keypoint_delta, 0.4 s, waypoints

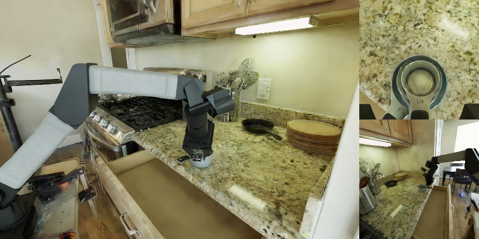R 53 302 491, 13 82 55, 96 2 -27, 36. Camera 361, -1 33 94, 100 3 0

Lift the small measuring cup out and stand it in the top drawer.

R499497500496499501504499498
